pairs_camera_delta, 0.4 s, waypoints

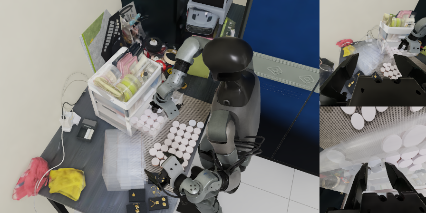R -8 7 1389, -15 40 90, -78 52 -36, 39. L -11 186 1102, -68 -43 60, 71 -61 36, 82. Camera 1239, 0 -58 -82

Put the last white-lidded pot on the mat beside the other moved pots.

R: position x=+2 y=+4 z=+8 rotation rx=+0.5 ry=+0.6 rz=+0.2 grip=-19 | L: position x=+0 y=+0 z=+0 rotation rx=+0.0 ry=+0.0 rz=+0.0
